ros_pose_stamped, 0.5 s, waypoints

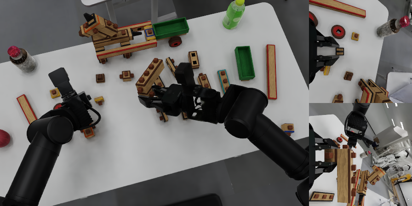R 506 6 200, 48 77 -41, 68 -63 -38, 31. L 591 237 70, 48 13 -86, 26 -97 0, 24. Camera 239 46 1045, 27 -7 -96, -25 -97 0
right_pose: {position: {x: 0.5059, y: 0.0060, z: 0.1998}, orientation: {x: -0.804, y: -0.240, z: -0.408, w: 0.360}}
right_gripper: {position: 0.0312}
left_pose: {position: {x: 0.5910, y: 0.2367, z: 0.0699}, orientation: {x: -0.957, y: -0.127, z: -0.258, w: 0.035}}
left_gripper: {position: 0.0244}

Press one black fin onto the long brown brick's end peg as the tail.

right_pose: {position: {x: 0.5155, y: 0.0202, z: 0.1987}, orientation: {x: -0.785, y: -0.241, z: -0.332, w: 0.464}}
right_gripper: {position: 0.0000}
left_pose: {position: {x: 0.5899, y: 0.2358, z: 0.0688}, orientation: {x: -0.958, y: -0.127, z: -0.256, w: 0.034}}
left_gripper: {position: 0.0242}
